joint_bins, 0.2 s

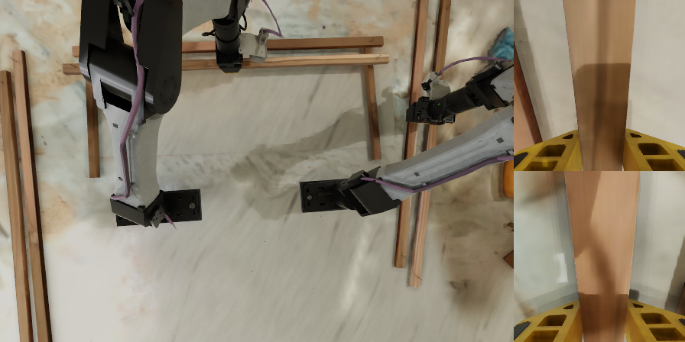R joints -54 131 72 -31 0 -44, 213 -536 12, -1 0 -100, -17 -98 1, 26. L joints -27 139 101 -52 0 63, 397 31 61, -1 1 -100, -100 1 1, 24. Camera 57 -1 674, 3 -3 -100, -7 -100 3

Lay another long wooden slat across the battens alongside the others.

129 127 129 125 129 129 0 128 131 127 132 128 128 0
